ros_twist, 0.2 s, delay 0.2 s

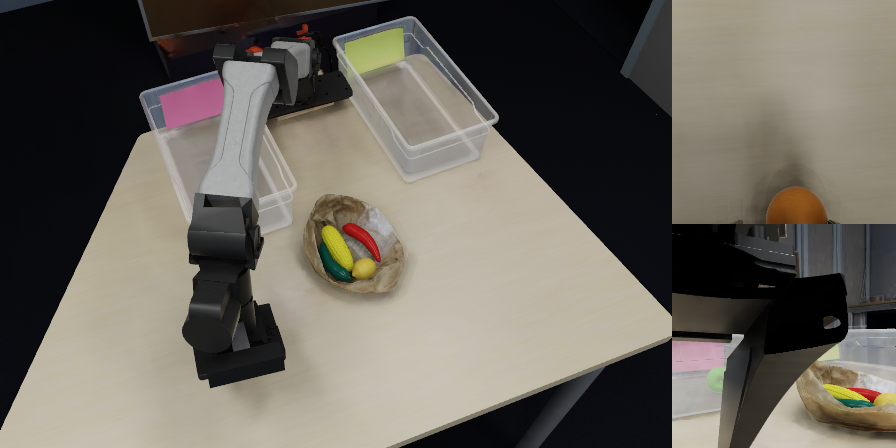R 459 -253 31, 26 -10 -96, -7 -99 8, 63. Camera 887 -258 880, -55 21 -81, 35 94 0

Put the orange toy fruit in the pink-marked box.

twist: {linear: {x: 0.001, y: -0.002, z: 0.000}, angular: {x: 0.01, y: 0.02, z: -0.03}}
gripper: {position: 0.063}
